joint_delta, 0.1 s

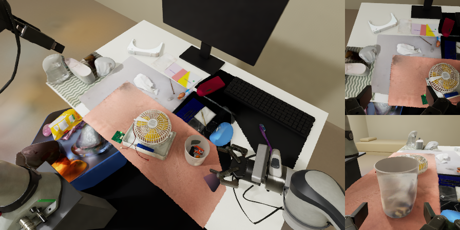R joints 104 -78 -118 -125 -6 131 -113, 459 -148 67, -17 94 -30, 99 17 -1, 88. L joints 5 -66 6 -162 1 126 8, 351 365 409, 51 0 -86, 2 -100 1, 88. Camera 208 -137 715, 42 30 -86, 58 -81 0

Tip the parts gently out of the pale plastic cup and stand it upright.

R512498499491497521506500
